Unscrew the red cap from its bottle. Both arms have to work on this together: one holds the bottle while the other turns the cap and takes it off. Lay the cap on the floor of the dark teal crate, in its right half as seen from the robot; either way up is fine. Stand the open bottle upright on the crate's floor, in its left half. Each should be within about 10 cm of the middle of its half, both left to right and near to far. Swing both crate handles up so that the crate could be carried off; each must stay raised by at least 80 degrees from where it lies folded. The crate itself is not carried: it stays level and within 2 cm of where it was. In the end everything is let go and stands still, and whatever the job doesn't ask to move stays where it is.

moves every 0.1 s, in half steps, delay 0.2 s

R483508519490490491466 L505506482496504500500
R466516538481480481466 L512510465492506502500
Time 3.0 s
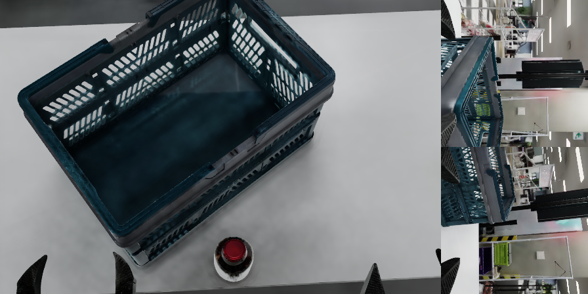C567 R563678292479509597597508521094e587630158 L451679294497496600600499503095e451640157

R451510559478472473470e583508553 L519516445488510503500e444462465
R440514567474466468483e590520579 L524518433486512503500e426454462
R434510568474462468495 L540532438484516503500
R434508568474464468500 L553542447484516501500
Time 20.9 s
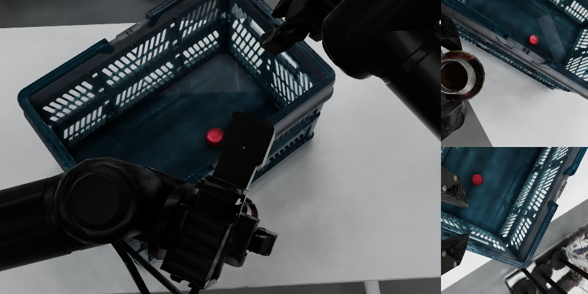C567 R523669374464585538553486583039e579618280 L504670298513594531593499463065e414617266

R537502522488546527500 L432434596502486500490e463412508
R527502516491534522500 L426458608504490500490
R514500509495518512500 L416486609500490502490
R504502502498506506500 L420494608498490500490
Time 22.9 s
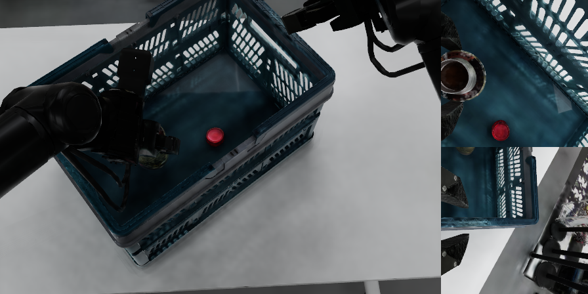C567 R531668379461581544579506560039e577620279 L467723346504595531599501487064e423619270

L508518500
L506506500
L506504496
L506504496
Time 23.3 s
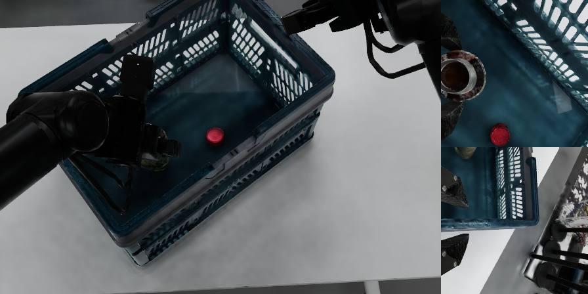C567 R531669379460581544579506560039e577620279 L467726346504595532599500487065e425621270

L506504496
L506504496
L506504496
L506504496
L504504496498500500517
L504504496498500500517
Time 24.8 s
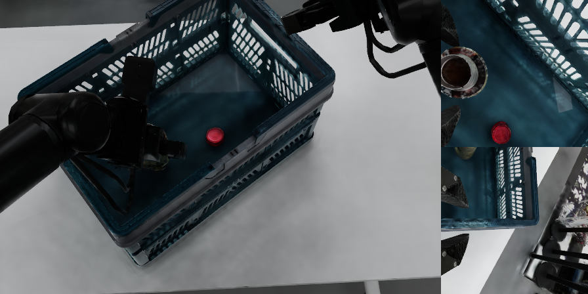C567 R531668379460581544579506560039e578620279 L468726345504595531599500488080e424620270

L504420506
L500398502502496500500
L496380500504490500500
L492372500508480498500
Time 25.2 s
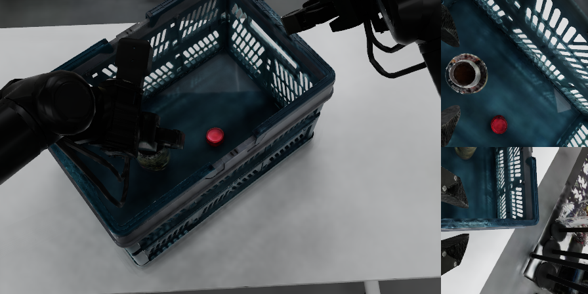C567 R531668379460581544579506560039e578620279 L467710345503595530599501489080e418616269

L490372495510470497500e454498471
L485376487510466497500e454502467
L483380479510464497500
L462398468512458497500
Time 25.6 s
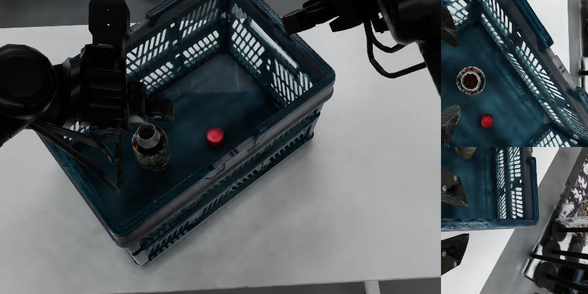C567 R531668379460581544579506560039e578620279 L464684344496593536599500510080e408613264

L448418457514454497500
L425462440512452499500
L418490431512452497500e432480432
L424508436508462498500e441472441
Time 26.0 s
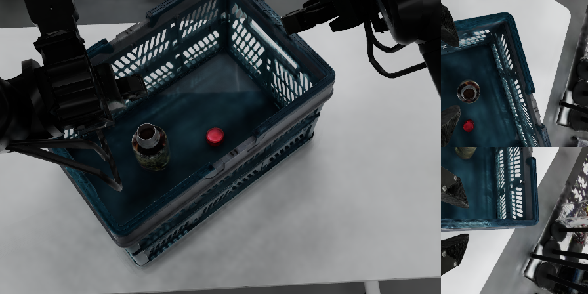C567 R531668379460581544579506560039e578620279 L452667337484590541590496543080e398612255

L441508449506472500500
L474502472504486500500
L493504488
L502502496
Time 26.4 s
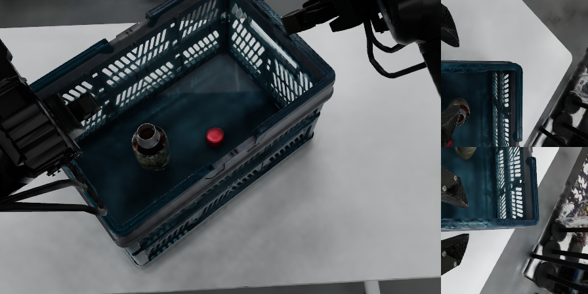C567 R531668379460581544579506560039e578620279 L439668327476588541578493562080e389609246

hold
hold
R500516502 L500514500500500500460
R500530502 L500530500500500500460
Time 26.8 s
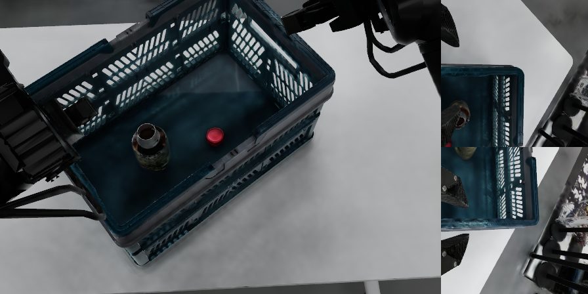C567 R531668379460581544579506560039e578621279 L440668327476588541578493562080e389609245

R502542498 L500542498498500500463
R500542498 L504542496498500500480
R500538498 L504536498500500500493e502496506
R500532498 L502532498e502492508
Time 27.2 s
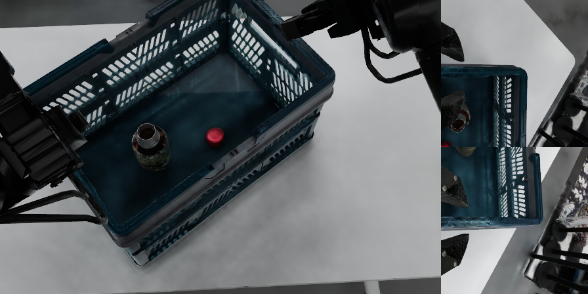C567 R531674380460581544579506560039e577622278 L439674327476588541578493562040e389610245

R500528500e506500498 L498526500
R500528500e508500498 L496524500
R504516500 L500516498
R502506498 L502508498
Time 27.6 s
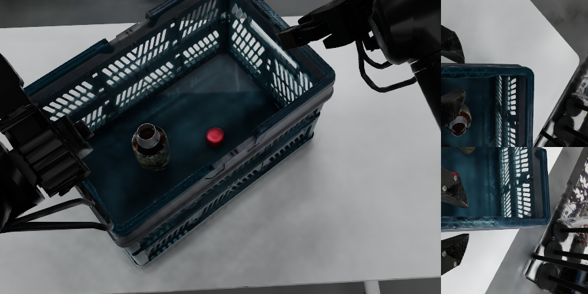C567 R531679379460581544579506560039e578624277 L440679327476588541579492561039e389610246

hold
hold
hold
hold
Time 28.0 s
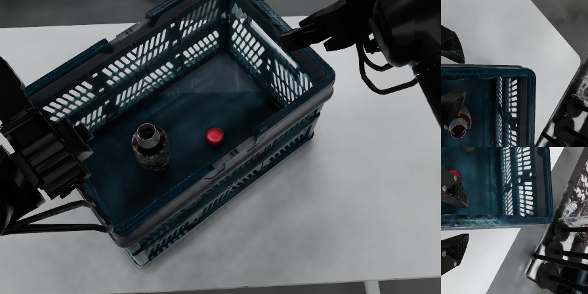C567 R531681379460581544579506560039e578624277 L440680327476588541578493562039e389610246

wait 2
R500500500500500500494 L502502500500500500494
R500500502500500500494 L500500500500500500494
R500500502500500500488 L500500500500500500488
R498500500500500500488 L500500500500500500488
R498498500500500500488 L500500500500500500488
R498500500500500500488 L500500500500500500488
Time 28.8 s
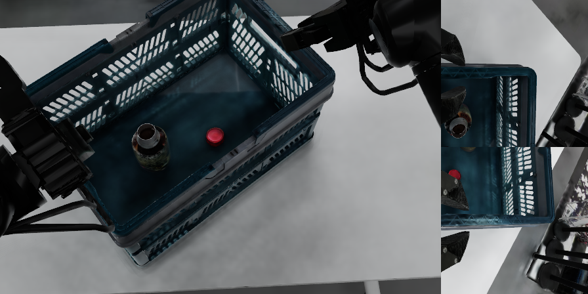C567 R531681379461581544580506560027e578624277 L440680327476588541579493561028e390611246

R500500500500500500488 L500500500500500500488
R500500500500500500489 L502500500500500500488
R500500500500500500490 L504500502500502500490
R500500500500500500494 L504500502500502498490
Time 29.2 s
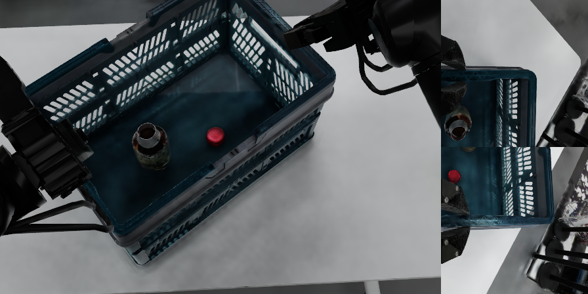C567 R531681379461581544580506560018e578624277 L439681326475588541578494562018e389611246

R500500500500500500494 L504500502500502498494
R500500500500500500494 L504500502502500498494
R498492500502500498504 L506490502500500502494
R498482498502500496500 L506482502498500502504
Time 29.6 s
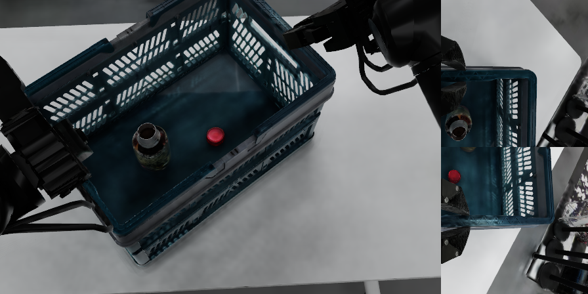C567 R531681379461581544580506560018e578624277 L439681326475588541578493562018e390610246

R494466496504498492500 L510464507496502506500
R490450497509498490500 L511450511493502510500
R486446499513500489500 L515444517495500510500e517430557
R486450497513500491500 L515448519495502510500
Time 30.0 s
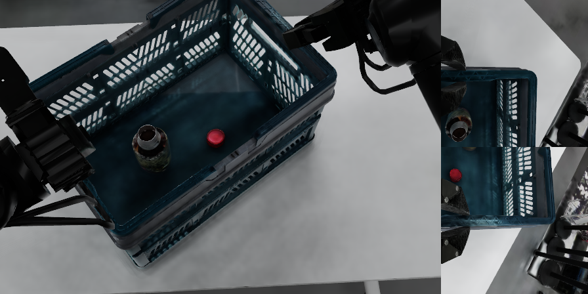C567 R531678378464582545580502560018e578623277 L440677326472589537579499562018e391608249

R488470497508498496500e506494502 L509464517500502508500
R492486502e508492502 L505480514e507474516
R496494502 L504492508
R496496500 L504492506
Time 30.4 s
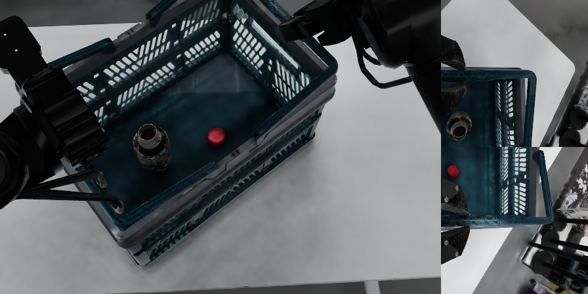C567 R530671378469581550580494560019e579623277 L441671327467588533578506562019e393598257

R496498500 L504492506
R496498500 L504492506
R496498500 L504494506
R496498500 L504494504
L504496504
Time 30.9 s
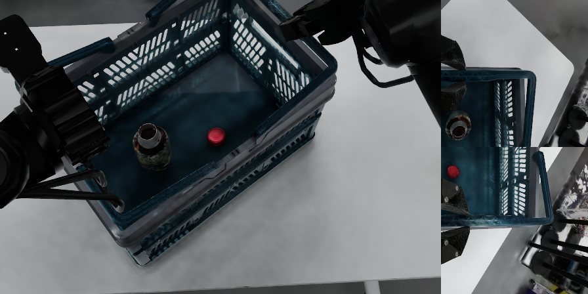C567 R530670378469581550580494560019e579623277 L441670327467588534578506562019e394597257

L504498502
L502498502
hold
R498500500498500500532 L502498502500502500531
R498500500498500500532 L502500502500502500531
R502500500500500498526 L500502498498500500525
R510504501500502498511 L494508492496498502511
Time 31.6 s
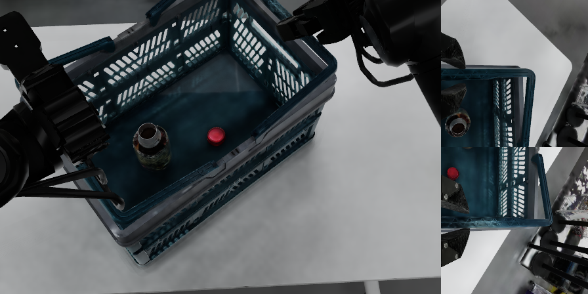C567 R528669378467581549579495561040e579623277 L443669329468588536579504561039e394597257

R510504501 L494506494
R508502502 L496506496
R506502502 L496504496
L498504496
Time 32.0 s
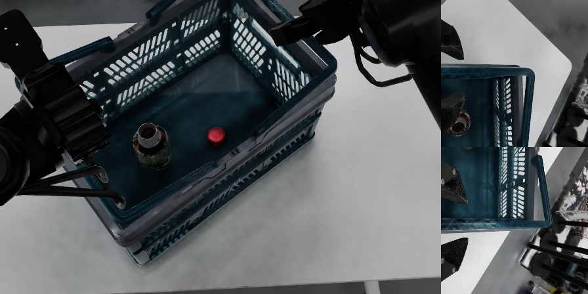C567 R528670378468581550579494561050e579623277 L442669329467588535579505562049e394597258

R500516506502500506500 L494518498502500496500
R501532512501500510500 L490536499504500492500
R500544506496502530500 L490540499513500483500
R490536503497502546500 L498534504524500471500
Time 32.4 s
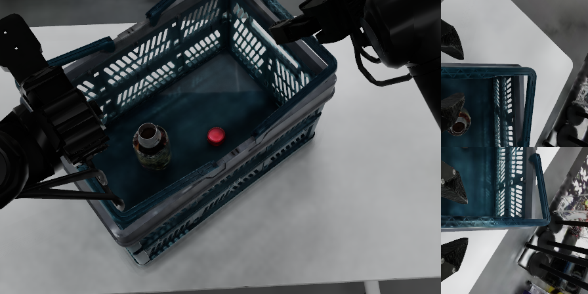C567 R529672379465579551579496561050e580625275 L441673329470588536579502561049e392598254

R494522500492508564500 L504518504532498458500e449504419
R486508493486510575500 L510504505539500448500e447502405
R486490491482512569500 L514486507537500450500
R479480487479512561500 L518478507533498456500
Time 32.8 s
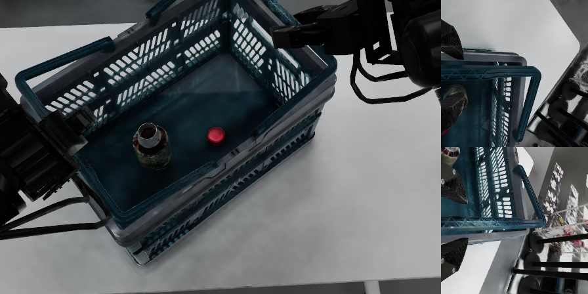C567 R525675379436560549575533558050e582631270 L443676332496582557574464557049e384600243

R465446478482508541500 L533444522524498469500
R460426468485504521500e500504496 L539426526513500481500
R446408463495498512500e498506494 L554406543511502489500
R446418459 L560408545508502496500
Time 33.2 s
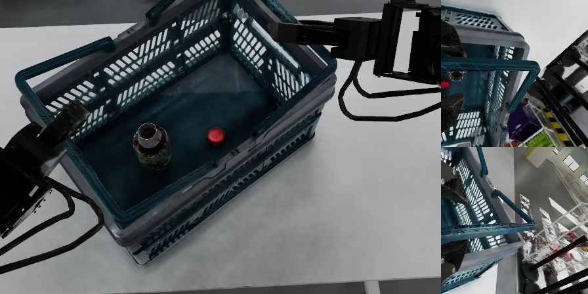C567 R519666375424545546564562546051e580635267 L448668335513571569562440550050e381599235

R442426455500498504500 L565416548506502496500
R439430450500498506500 L565424548506502494500
R437442448498500508500e465522486 L565436554506500494500e537518560
R433450446498500508500e463522484 L569444556506500496500e545522563
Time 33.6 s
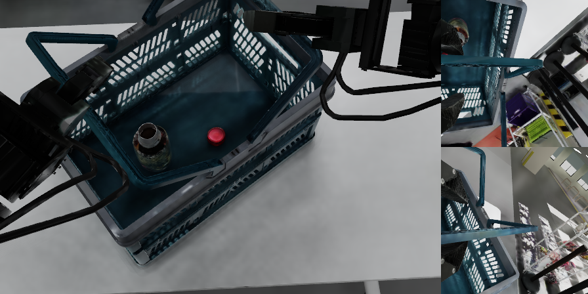C567 R510654367423544545563563546051e576637266 L458655342515569571561437548050e384599242

R435468444 L571460558504500496500
R427474440500498506500 L573472558504500496500
R443484453 L555480547
R462494468 L538488532
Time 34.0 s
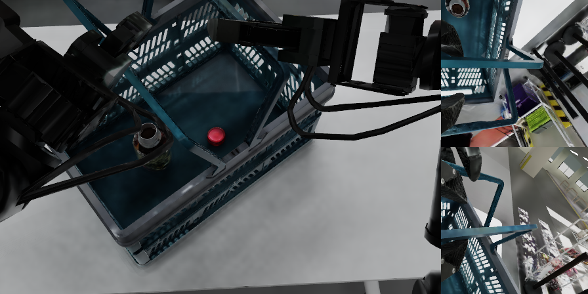C567 R495645355421542545561566545051e567642263 L474646354517566573559434546050e393602255

R497494482 L508484504
R525490485 L489478481
R553478483e552500497 L480460459
R564470472e565500492 L483446447
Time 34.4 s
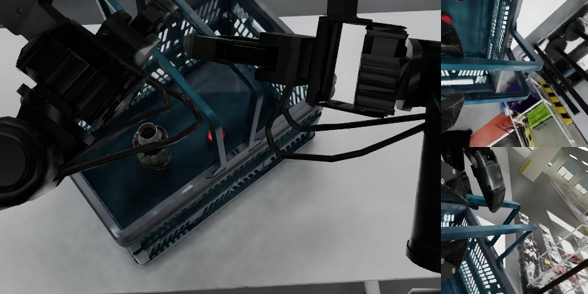C567 R492644350420541544560566545051e565644260 L478644356517566573559434546050e398602260

R566474470 L489438445e472494470
R558472467 L489440447e476496471
R535484484e545496491 L494466468
R512498497e530496494 L499486490
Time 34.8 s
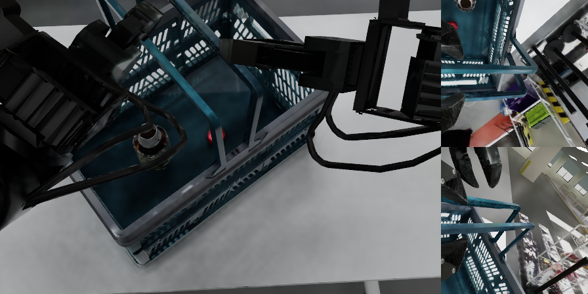C567 R506637344420541544559567545051e575644258 L475634345517566573559434546050e392600255

R498504496
R496500496
hold
hold
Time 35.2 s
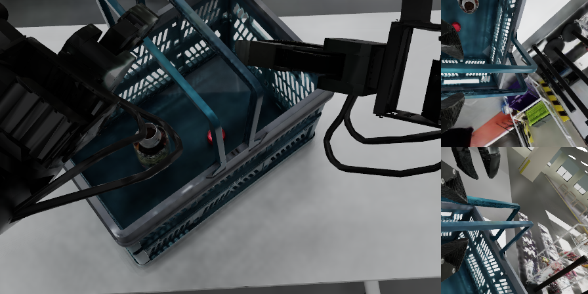C567 R507637343421541545560566545051e579644257 L475633343517566573559433546050e391600253

hold
hold
hold
hold
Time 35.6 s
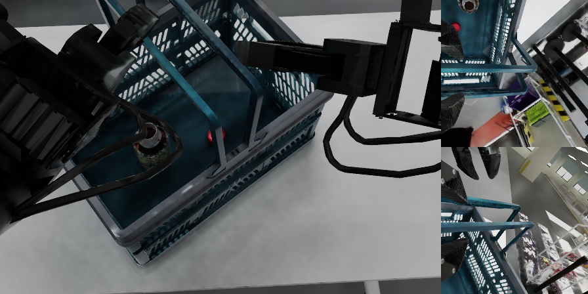C567 R507637343420541544560566545051e579644257 L474632343517565574559433546050e391600253

hold
hold
hold
hold
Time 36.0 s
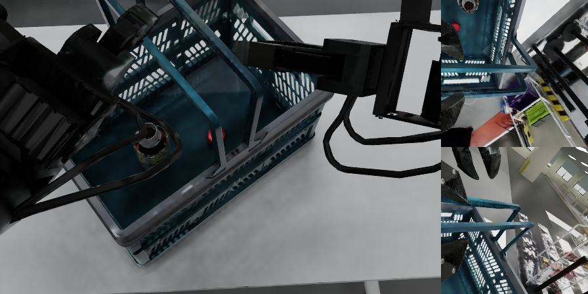C567 R507637343420541544560566545051e579644257 L474632343517565574559433546050e391600253

hold
hold
hold
hold
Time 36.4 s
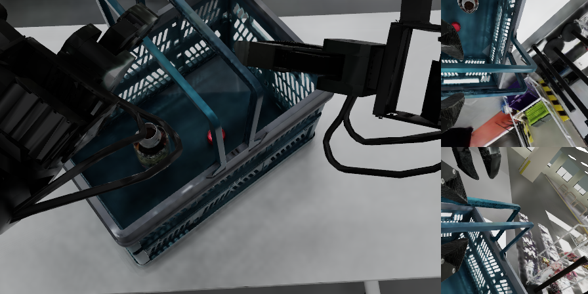C567 R507637343420541544560566545051e579644257 L474632343517565574559433546050e391600253

done
